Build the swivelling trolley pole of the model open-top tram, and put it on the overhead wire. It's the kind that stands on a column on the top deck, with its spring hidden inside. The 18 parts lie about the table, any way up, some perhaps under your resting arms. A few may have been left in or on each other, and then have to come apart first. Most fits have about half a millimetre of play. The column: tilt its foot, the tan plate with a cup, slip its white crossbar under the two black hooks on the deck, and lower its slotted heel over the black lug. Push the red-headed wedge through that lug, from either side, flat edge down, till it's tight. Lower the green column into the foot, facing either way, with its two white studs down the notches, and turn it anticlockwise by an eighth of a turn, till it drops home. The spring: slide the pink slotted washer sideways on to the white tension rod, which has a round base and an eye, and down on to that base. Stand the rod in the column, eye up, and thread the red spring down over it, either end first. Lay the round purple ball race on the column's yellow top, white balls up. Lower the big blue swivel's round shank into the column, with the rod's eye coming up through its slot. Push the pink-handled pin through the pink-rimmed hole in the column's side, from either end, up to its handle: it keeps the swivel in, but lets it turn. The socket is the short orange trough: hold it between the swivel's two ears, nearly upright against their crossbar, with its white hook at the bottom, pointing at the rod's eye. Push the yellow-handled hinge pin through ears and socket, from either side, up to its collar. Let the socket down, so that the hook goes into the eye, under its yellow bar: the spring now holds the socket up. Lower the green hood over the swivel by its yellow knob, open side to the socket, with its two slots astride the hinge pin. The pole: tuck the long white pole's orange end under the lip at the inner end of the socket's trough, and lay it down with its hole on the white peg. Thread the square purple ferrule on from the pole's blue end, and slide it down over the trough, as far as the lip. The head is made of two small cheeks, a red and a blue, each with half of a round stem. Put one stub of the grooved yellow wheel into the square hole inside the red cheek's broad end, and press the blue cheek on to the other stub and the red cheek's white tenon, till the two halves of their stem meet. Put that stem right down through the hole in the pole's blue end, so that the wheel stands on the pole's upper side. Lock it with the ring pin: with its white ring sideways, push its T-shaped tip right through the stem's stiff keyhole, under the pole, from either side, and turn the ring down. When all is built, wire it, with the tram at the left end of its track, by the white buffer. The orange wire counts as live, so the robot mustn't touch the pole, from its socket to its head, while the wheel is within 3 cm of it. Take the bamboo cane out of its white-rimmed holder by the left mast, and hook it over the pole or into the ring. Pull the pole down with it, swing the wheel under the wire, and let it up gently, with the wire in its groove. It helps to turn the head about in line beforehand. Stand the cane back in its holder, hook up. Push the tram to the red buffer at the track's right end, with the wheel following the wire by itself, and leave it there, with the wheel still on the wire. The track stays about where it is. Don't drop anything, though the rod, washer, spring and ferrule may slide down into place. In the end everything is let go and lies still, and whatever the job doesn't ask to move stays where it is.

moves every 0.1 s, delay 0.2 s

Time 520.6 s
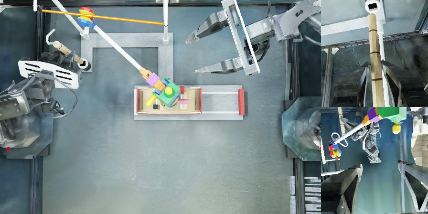C585 R510632287412539474527497404057 L431675304515574566402500522015

L497508501
L497508501
L497506501
L498503501
L498502501
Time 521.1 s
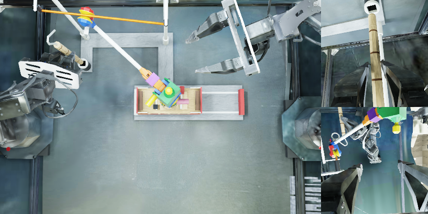C585 R510632287412539474527497404057 L430676304514574566402500522015

hold
hold
hold
hold
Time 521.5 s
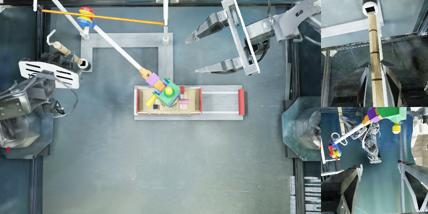C585 R510632287412539474527497404057 L430677304513574566402499521015

L501501500
L501503501
L502505501499500500490
L502506501
L501506501
L500507500
L500508500
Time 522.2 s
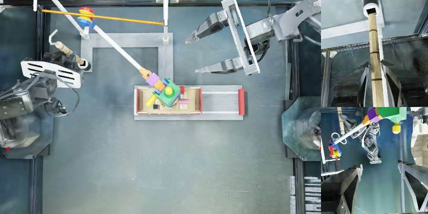C585 R510632287412539474527497404057 L431679305513575565402499521015

L500508500
L500508500
L499508500
L500507500
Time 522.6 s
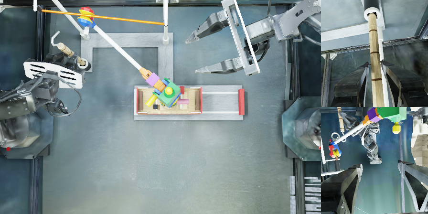C585 R510632287412539474527497404057 L431681305513575565402499521015

L499507500
L500507500
L499507500
L500508500
